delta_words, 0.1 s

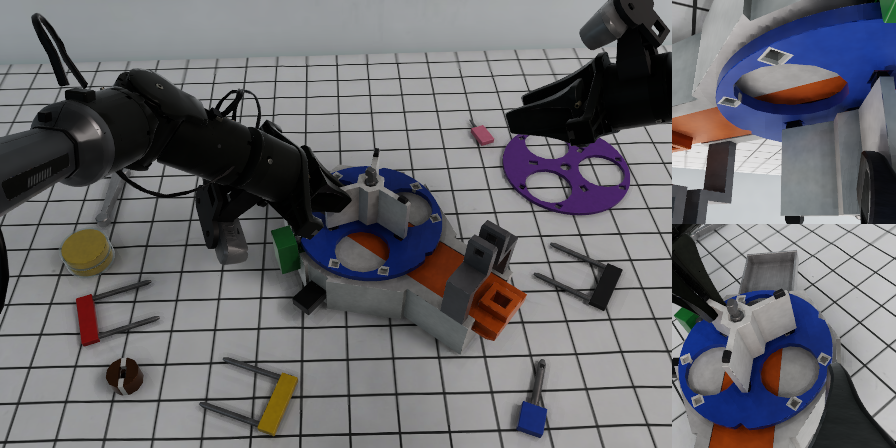R 173 379 446, -76 53 38, 54 20 81, 36. L -10 470 421, 67 71 23, -33 0 94, 6. Camera 581, -2 77 63, 100 2 0

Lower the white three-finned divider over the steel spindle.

R right 0 tipaway 0 close 1 L down 7 near 1 tipaway 0 close 6
